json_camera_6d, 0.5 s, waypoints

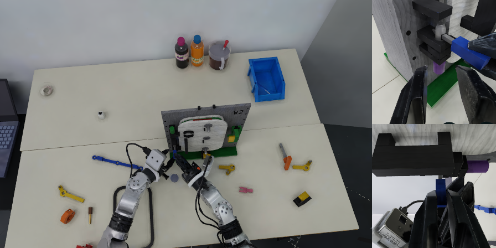R -31 108 928, -64 -68 35, 1 45 89, 9. L -52 104 961, 59 -51 63, 78 56 -28, 28. Camera 1017, -2 -44 -90
{"right": {"position": [-0.031, 0.108, 0.928], "rotation": [0.770, -0.574, 0.278, 0.014, 0.450, 0.893], "gripper": 0.009}, "left": {"position": [-0.052, 0.104, 0.961], "rotation": [0.206, -0.655, -0.727, 0.783, 0.556, -0.279], "gripper": 0.028}}

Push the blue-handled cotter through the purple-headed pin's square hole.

{"right": {"position": [-0.031, 0.108, 0.928], "rotation": [0.762, -0.584, 0.280, 0.016, 0.448, 0.894], "gripper": 0.000}, "left": {"position": [-0.063, 0.115, 0.956], "rotation": [0.212, -0.677, -0.705, 0.796, 0.538, -0.277], "gripper": 0.029}}
